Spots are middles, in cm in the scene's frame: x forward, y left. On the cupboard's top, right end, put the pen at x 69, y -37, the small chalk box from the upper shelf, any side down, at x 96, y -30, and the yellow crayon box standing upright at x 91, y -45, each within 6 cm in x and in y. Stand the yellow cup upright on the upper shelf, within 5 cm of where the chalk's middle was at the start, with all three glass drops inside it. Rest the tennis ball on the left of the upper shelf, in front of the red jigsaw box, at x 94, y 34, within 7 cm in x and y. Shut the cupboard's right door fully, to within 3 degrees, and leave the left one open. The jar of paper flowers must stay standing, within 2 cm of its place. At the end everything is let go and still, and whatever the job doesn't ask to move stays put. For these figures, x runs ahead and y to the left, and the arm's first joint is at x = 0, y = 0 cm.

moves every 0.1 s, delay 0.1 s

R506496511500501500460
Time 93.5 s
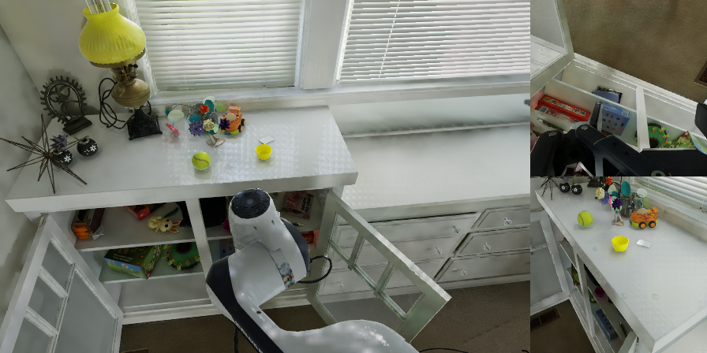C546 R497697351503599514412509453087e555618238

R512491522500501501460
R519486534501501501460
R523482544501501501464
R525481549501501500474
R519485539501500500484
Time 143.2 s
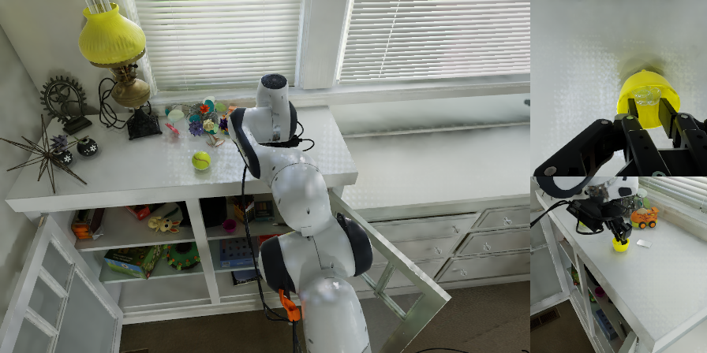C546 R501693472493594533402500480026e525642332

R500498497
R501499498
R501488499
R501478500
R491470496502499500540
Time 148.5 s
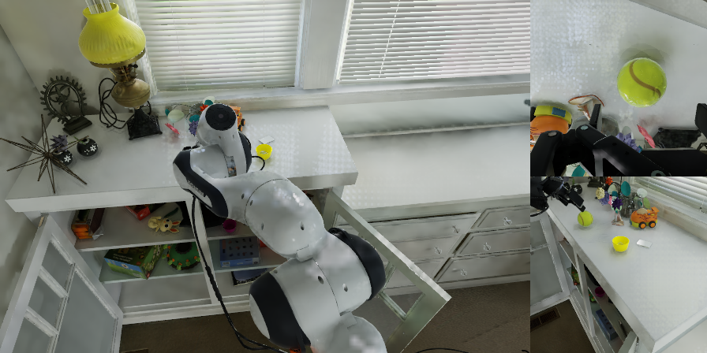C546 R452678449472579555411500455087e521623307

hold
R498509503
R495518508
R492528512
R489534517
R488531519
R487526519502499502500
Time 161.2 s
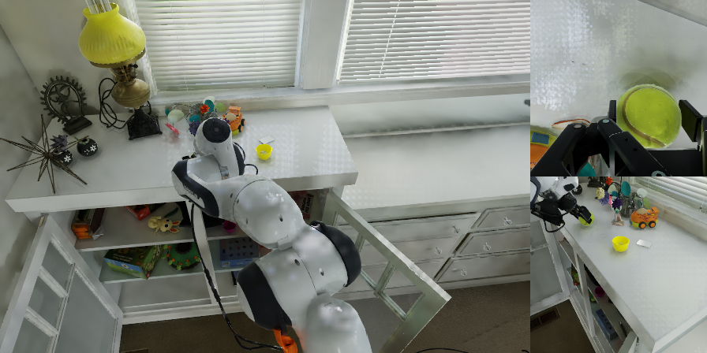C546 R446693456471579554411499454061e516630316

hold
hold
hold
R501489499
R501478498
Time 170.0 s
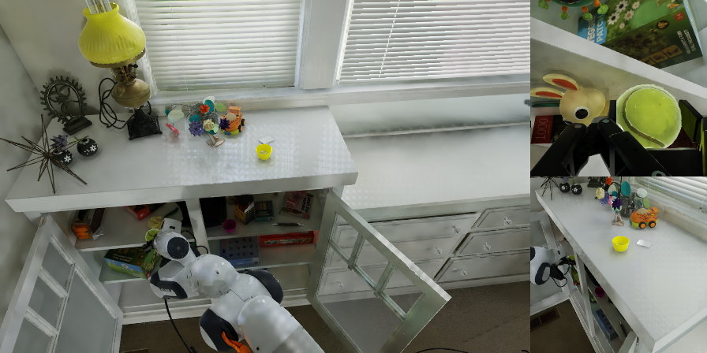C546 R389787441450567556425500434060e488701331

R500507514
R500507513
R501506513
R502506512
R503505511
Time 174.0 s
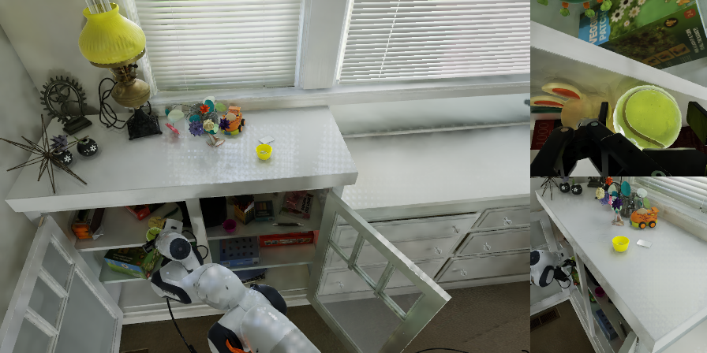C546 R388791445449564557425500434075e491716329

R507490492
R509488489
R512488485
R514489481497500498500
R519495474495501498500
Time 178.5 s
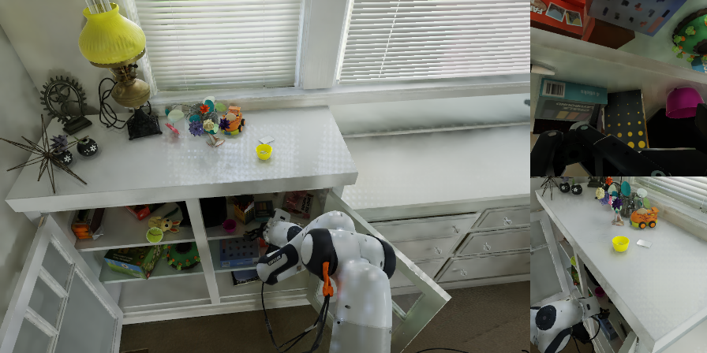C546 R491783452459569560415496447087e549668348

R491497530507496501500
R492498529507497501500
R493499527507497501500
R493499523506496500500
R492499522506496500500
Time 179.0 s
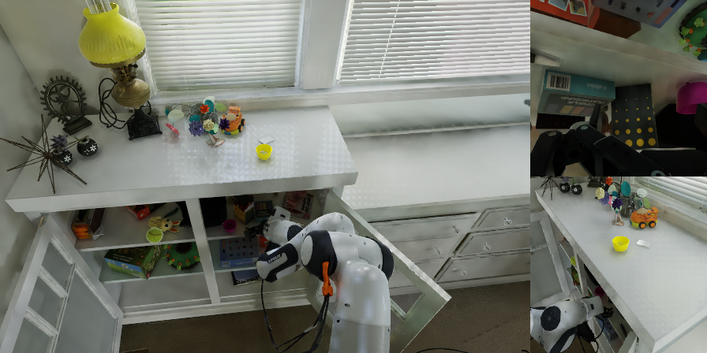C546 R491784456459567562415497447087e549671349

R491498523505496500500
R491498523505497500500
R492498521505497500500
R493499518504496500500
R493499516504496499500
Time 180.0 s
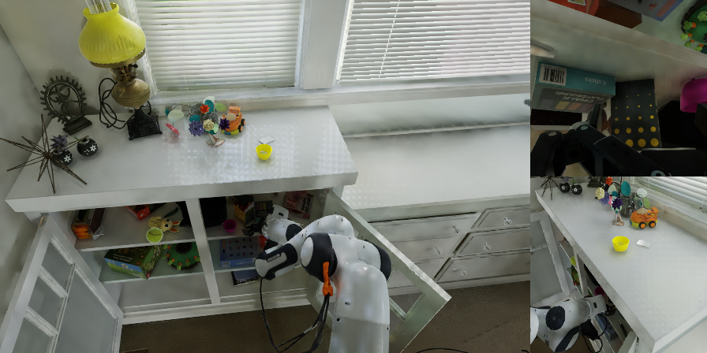C546 R489784460457564564416498445087e550676350

R500497509e505506501
R501497505
R501498502
hold
hold
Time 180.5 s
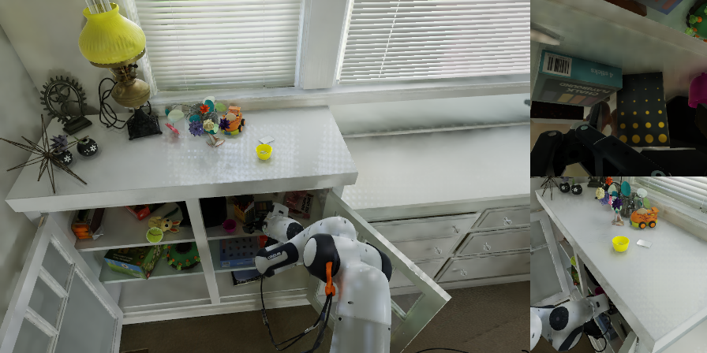C546 R489784464457563565417500444087e551679351

R499500498
R500500498
R500501498
R500501498
R499501497
R499500497
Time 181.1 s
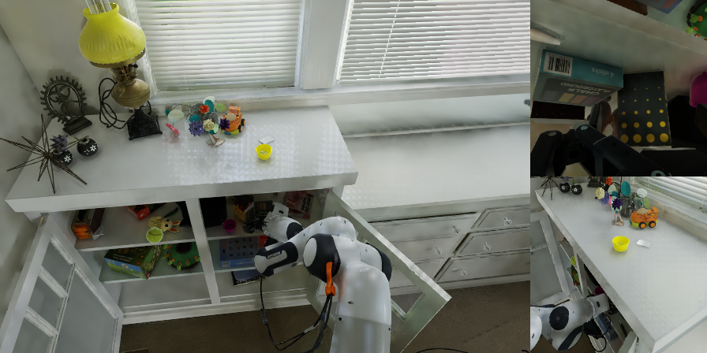C546 R489784464457563565417499445087e551679351

R499500497
R499499498
hold
R500498500
R501498500
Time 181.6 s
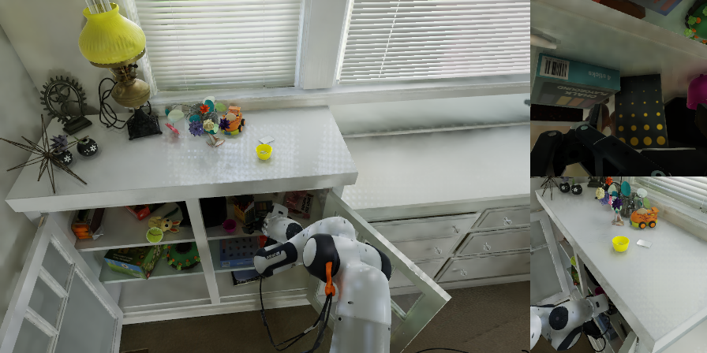C546 R489784463457563564417499445087e551679351

R501498500
R501498500
R499497504
R496497507502501500500
R493497511502502500500
R491498514503502501500
R491499517504502501500
R492500519504502502500
R493503521505501502500
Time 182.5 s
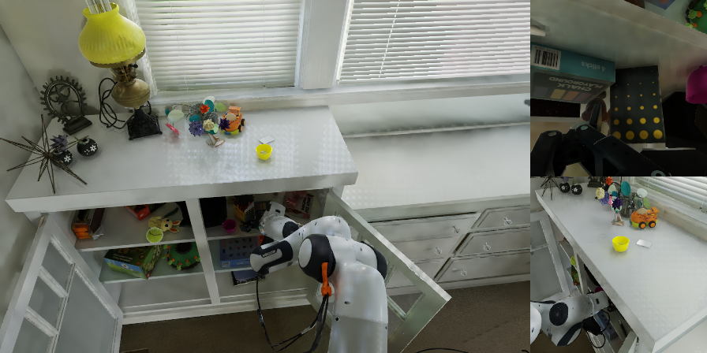C546 R486783465457562566416499446087e548679351

R493506522505501502500
R492508522505501503500
R491508522505501503500
R490507522505501503500
R490507523505500503500
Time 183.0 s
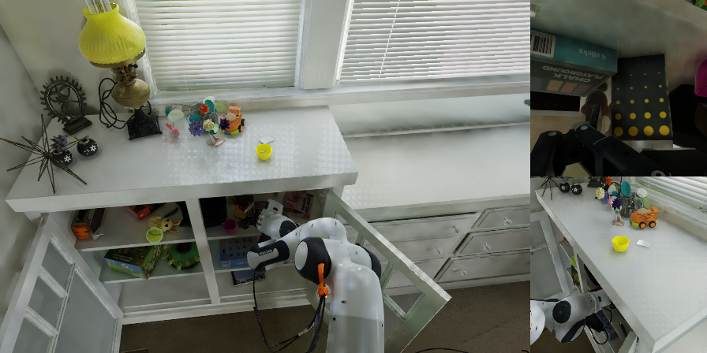C546 R483783470457559568415500447087e546683352

R491506521505500503500
R493507520504500502500
R496508516503500502500
R498507512
R499507510502500500460
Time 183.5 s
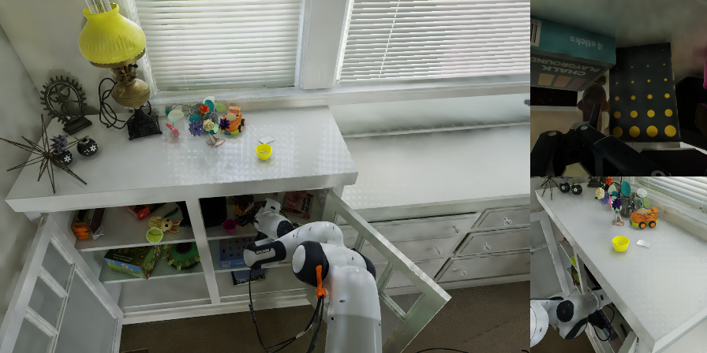C546 R480783474456556570415499447087e545689352

R500506508502499500460
R500506507501499500460
R501506506501499500460
R501506505501500501460
R502506504500500501460
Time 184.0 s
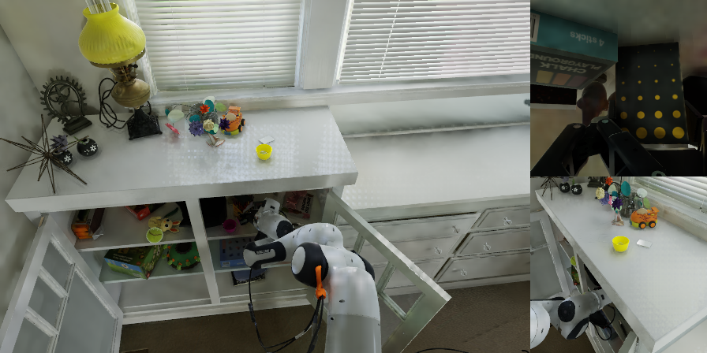C546 R480783475455555571416501446061e545691352

R502506502499501501460
R503506501499501500460
R503506499
R503506499
R503506498
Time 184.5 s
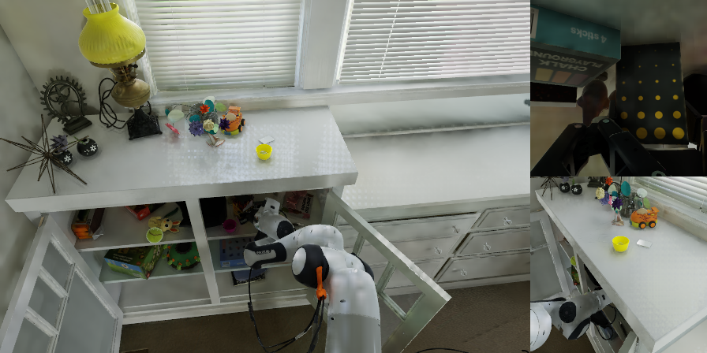C546 R480783476455554571416501446060e545693352

R503506498
R503498498500501501490
R503490498501501502490
R503482498503501503490
R503474499504501504490
R503468495505501504490
R502464491506501505490
R501467486505500504490e511473499
R502471483503500503490e512471498
R503474483
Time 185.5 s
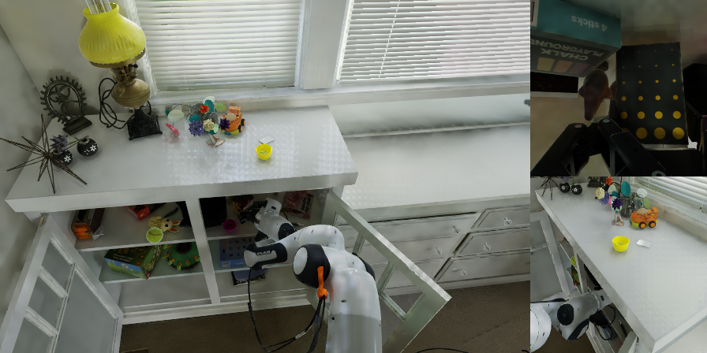C546 R480780476454549574415500447060e546693352

R505475484
R505476483
R504476483
R505477486
R505477489
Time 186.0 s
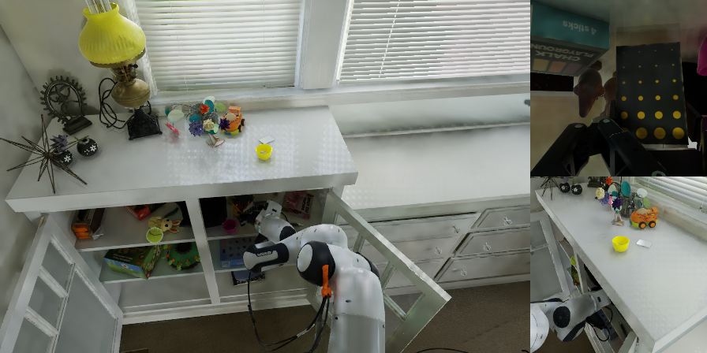C546 R479779472452549573416499446060e548691352

R506478492
R507478493
R507478494
R507478494
R505482493
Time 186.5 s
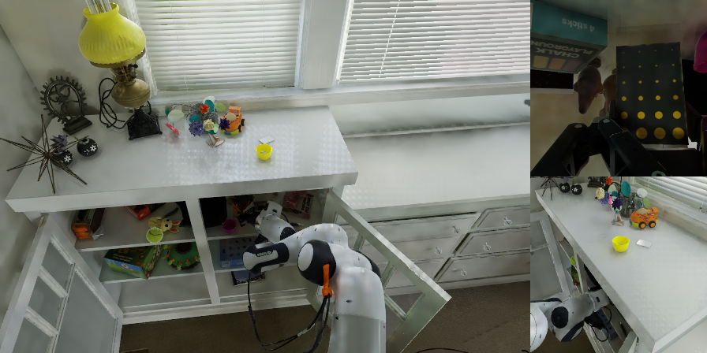C546 R480777472453548574415499447060e548689352

R501488491
R498495490
R496501491
R496504493
R497504497
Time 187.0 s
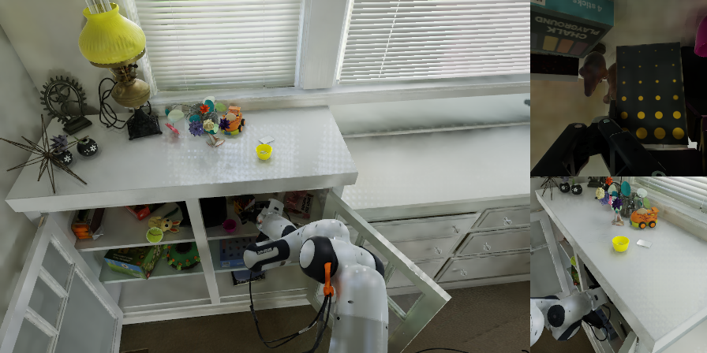C546 R482772470454547575415500447060e549683352

R498502500
R499501502
R499500503
R499500503
R499500503
R499500503
R499500503
R499500503
R499500503
R499500503
R499501502
R498501502
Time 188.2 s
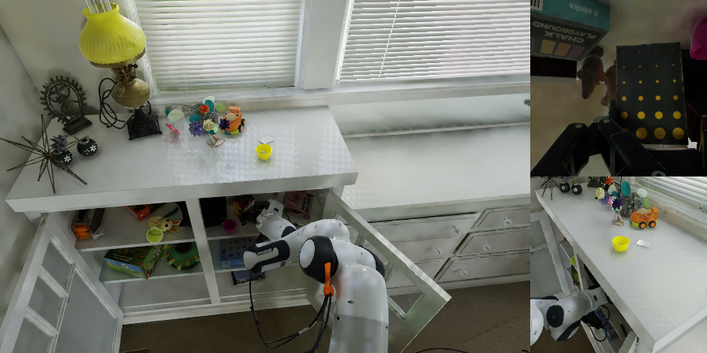C546 R481773470453548574415500447060e549683352

R498502501
R498502501
R499502500
hold
hold
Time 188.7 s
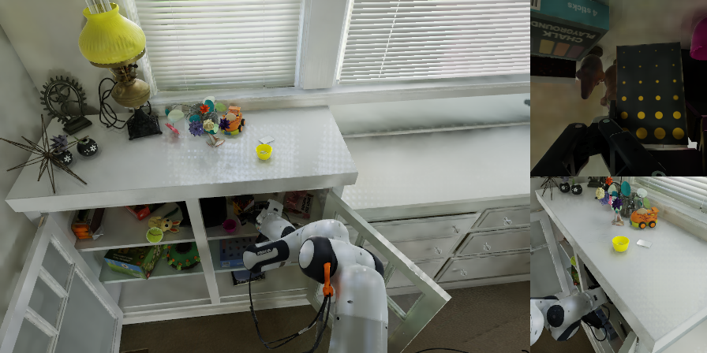C546 R481773470453548575415500447060e548683352

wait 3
R503498495498501499490
R506497489496502498490
R512495479493503496490
R516491469490504493490
R523487458487504491490
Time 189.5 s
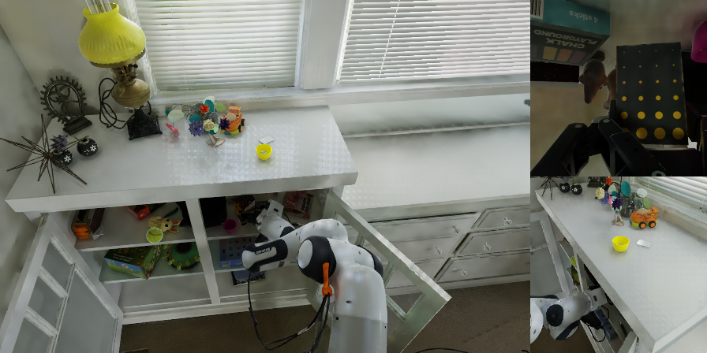C546 R482774469456550575414499450060e547681351

R528483450485504490490
R525486455487502492490
R529488451486502492490
R532490447485502492490
R532492447485502493490
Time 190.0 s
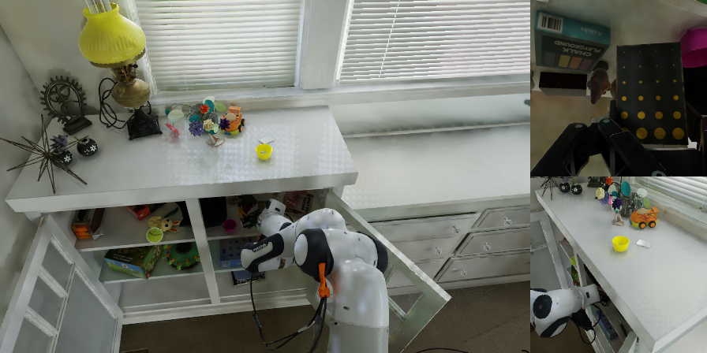C546 R487770460462560570412500453060e545664347

R533488445485503494490
R534483443486504494490
R535482444487505494490
R538473438488507494490
R542465432489508494490
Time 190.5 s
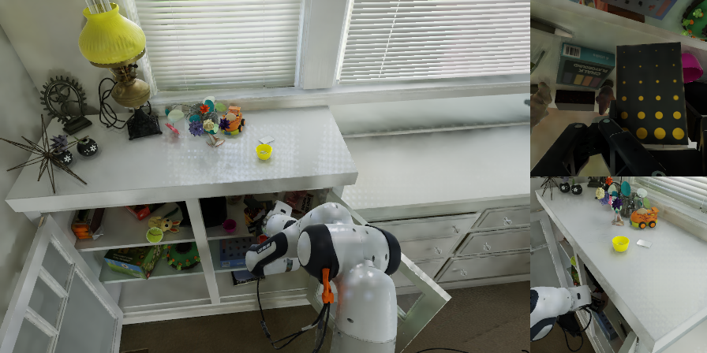C546 R495765447468569564411500455059e545649339

R535471443491507495490
R536463442493508496490
R538457441495510496490
R541448439498512497490
R534459449498510497490
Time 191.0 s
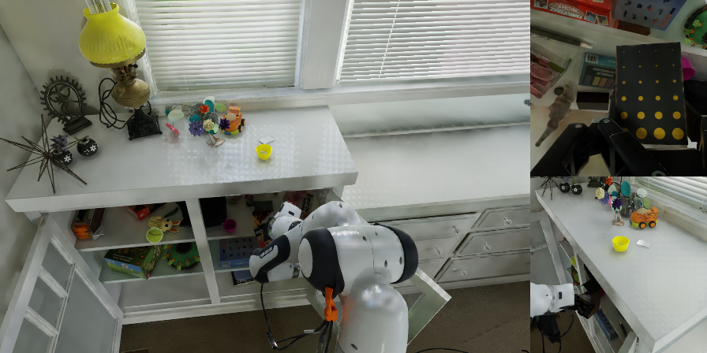C546 R504753434475573564407501463060e543633326

R534454449500511498490
R534449452502512498490
R536440452503513498490
R537431456504513499490
R529448462503510499490
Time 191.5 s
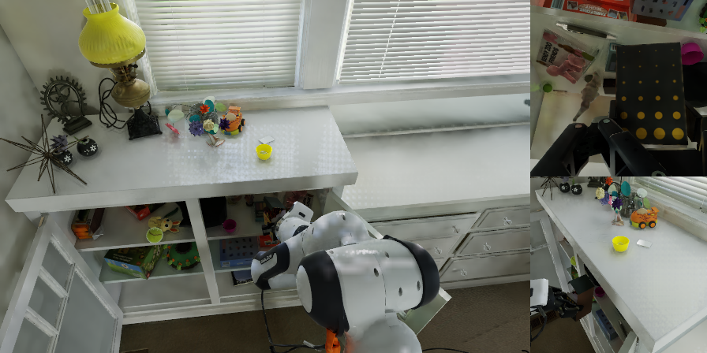C546 R513734423484570570404504474060e540619307

R531449464501510499490
R532448469500510500490
R534440475499510500490
R536433483498510501490
R535430490497509501490
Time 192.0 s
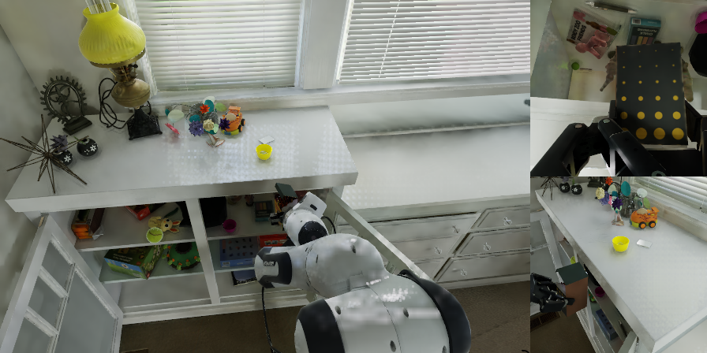C546 R522712419492566575401506484060e538612285

R533431501496507502490
R531434511496505502490
R529442524495504502490
R528450534495503502490
R525464540496502501490
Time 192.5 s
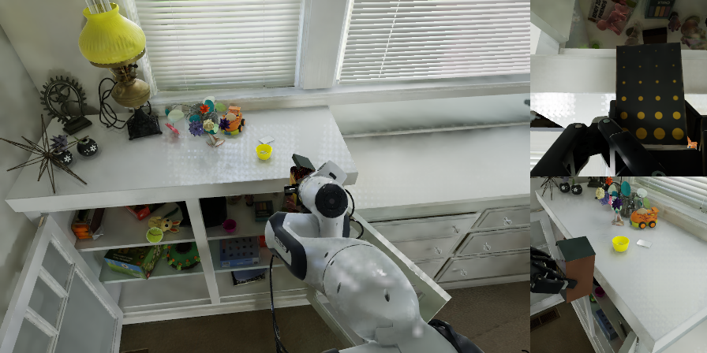C546 R532685424496566575400502492060e539611270

R523476543497502500490
R520487544497501500490
R519495547497501500490
R520497549498501499490
R521497550499501499490
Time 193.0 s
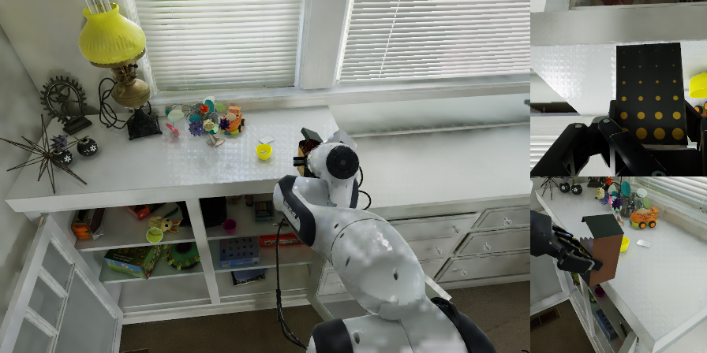C546 R538673439496566575400500495060e541611278

R518500536
R518502537499501499490
R519504539499502499490
R520503545500502499490
R519505536
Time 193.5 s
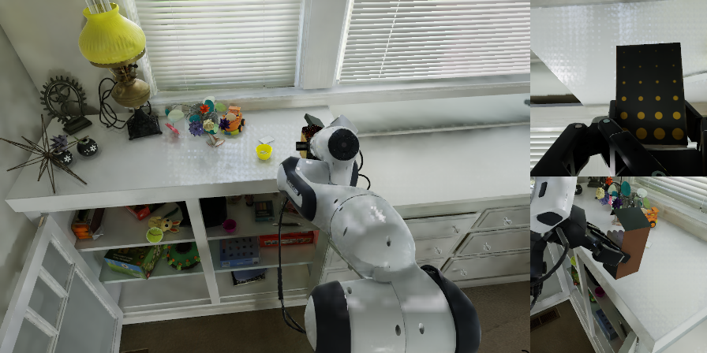C546 R541671453497564577400500496060e542613291

R520506539500502498490
R521506542501502498490
R522505546502502498490
R523506550503503498490
R523508553504503498490
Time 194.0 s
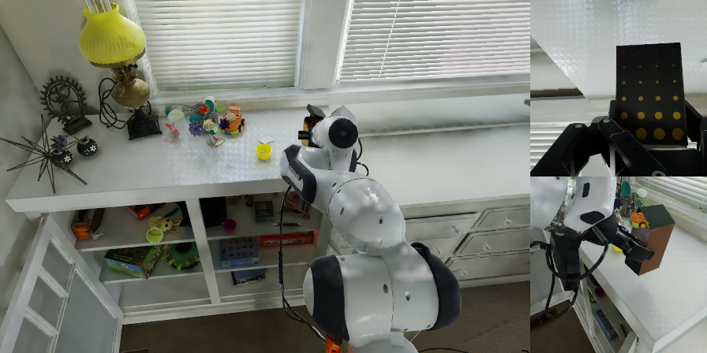C546 R544671467497562579400499497060e543618304

R522508551504503498490
R521509552504503498490
R521509553504504499490
R520507545504504499490
R520507547504504499490
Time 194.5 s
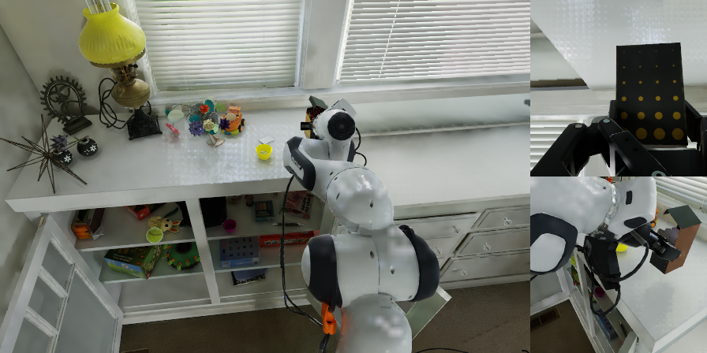C546 R547673483499558582400500499060e544626318

R519508549504504499490
R516506539503503499490
R516508540503503499490
R516509541503503499490
R517510543502503499490
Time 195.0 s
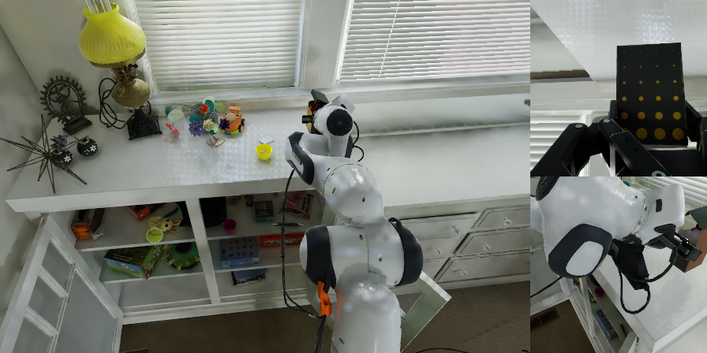C546 R550675497501554584400500501059e545636330

R517513543502503498490
R517514541501503498490
R516514537501503499490
R514511528500503499490
R514511523500503499490
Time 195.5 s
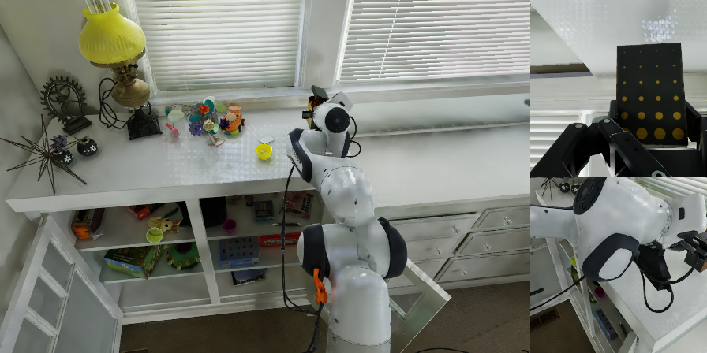C546 R552679509501551586400500501059e546650340

R514511519499503499490
R513511516499503498490
R514511513499503498490
R513512511498503498490
R513512509498503499490
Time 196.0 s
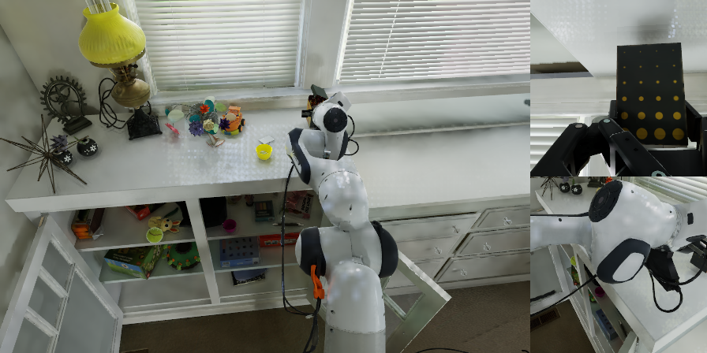C546 R552681515501550587400500501059e546659345

R514513507498503499490
R514513505498503499490
R514513503498503499490
R514511502498503499490
R514508501498503498490
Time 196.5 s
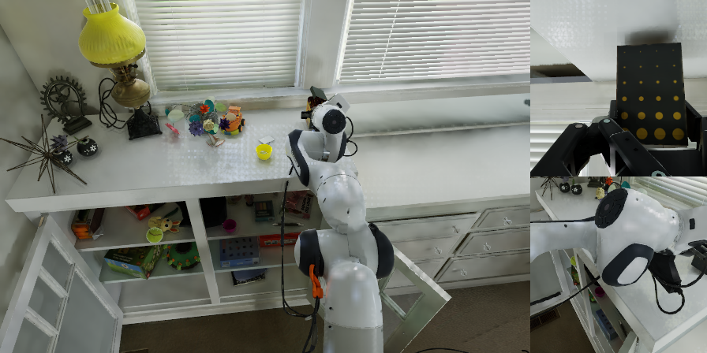C546 R552684517501550587400500502059e546664347

R514506500498503498528
R514505500498503499528
R514505500498503499528
R514507499498503499521
R512511499497502499511
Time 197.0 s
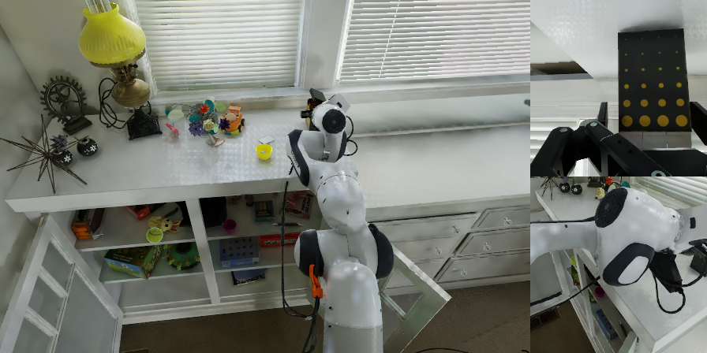C546 R553683517502549587400500502081e546665347

R509512499497501499500
R506508499
R503504500
hold
hold
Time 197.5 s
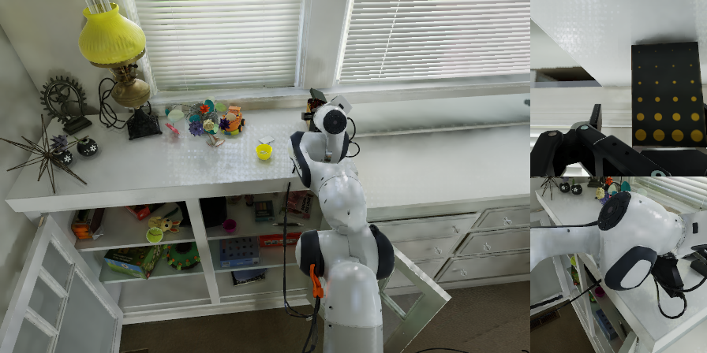C546 R555686517504551586400502504087e546666348

hold
hold
hold
hold
hold
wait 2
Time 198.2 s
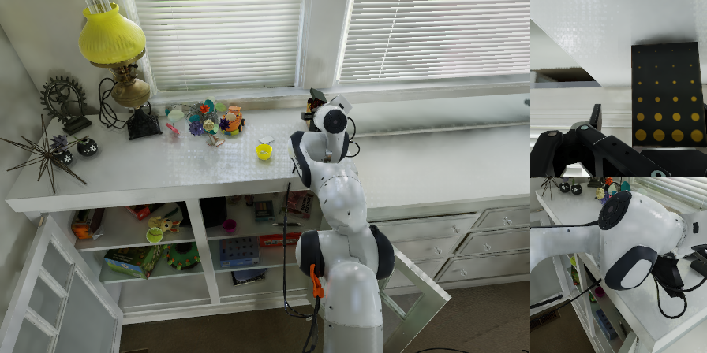C546 R555686517504551586400501504087e547666348

R499497500
R497494500
R496492500
R494490500
R494493500
R494496500
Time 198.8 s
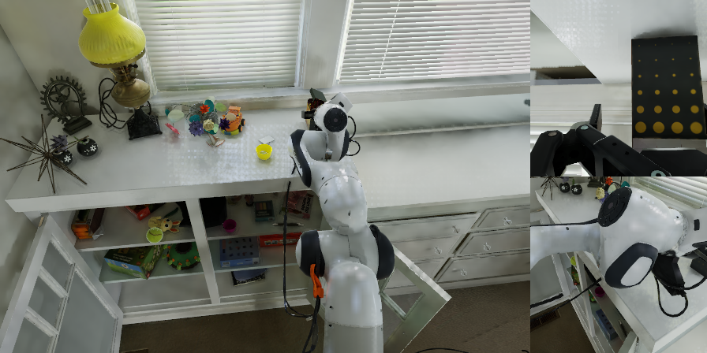C546 R555684517504551586400502504087e547666348

R494498500
R494499500
R494499500
R494499500
R495499500
R497499500
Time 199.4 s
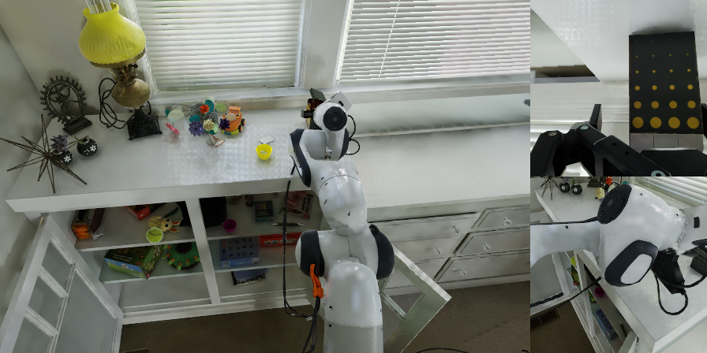C546 R554684517504551586400502503087e546666348

R499500499
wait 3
R501499496
R501499494
R499497487
R498496481
R498493473
